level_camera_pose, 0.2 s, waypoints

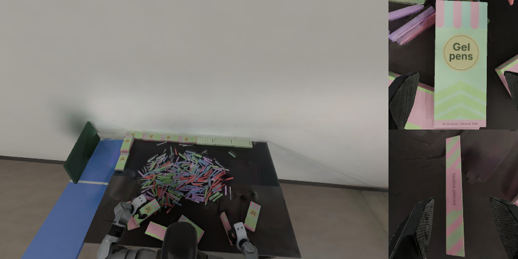R 241 1011 219, -19 71 68, 96 -1 28, 53. L -266 1032 326, 38 89 27, 64 -4 -77, 81. Camera 1113, 2 73 69, 100 -3 0
R560753305481571568596499528053 L434758331538589527564496423081

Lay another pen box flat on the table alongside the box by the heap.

R560753305481571568596500528052 L434760331538589527564496424082
